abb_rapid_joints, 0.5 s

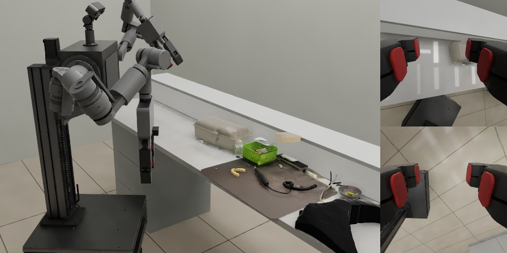R joints -10 34 41 -111 97 122 53, 378 -425 141, 0 0 -100, 4 -100 0, 106. L joints -77 18 7 -110 65 -116 98, 410 502 378, 56 0 -83, 49 -81 33, 106. Torso joints 513. Base. Camera 597 -1841 848, -4 94 -34, 100 4 0
T_ROB_R: MoveAbsJ [-10.4,34.4,41.5,-110.7,97.1,122.5,52.5], vmax, fine, tool0;
T_ROB_R: g_MoveTo 106.0;
T_ROB_L: MoveAbsJ [-76.6,18.3,7.4,-109.6,65.1,-116.2,98.0], vmax, fine, tool0;
T_ROB_L: g_MoveTo 106.0;
Set_torso [513.0];
Set_base [0.0,0.0,0.0];

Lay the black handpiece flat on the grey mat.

Set_base [20.9,-14.2,2.1];
